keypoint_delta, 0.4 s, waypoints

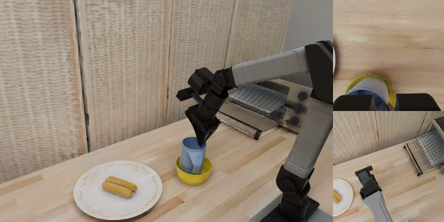R 133 448 723, -29 90 31, 73 0 68, 3. Camera 557, 2 42 91, 100 -4 0

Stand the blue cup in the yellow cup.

R499508499509503501503503494
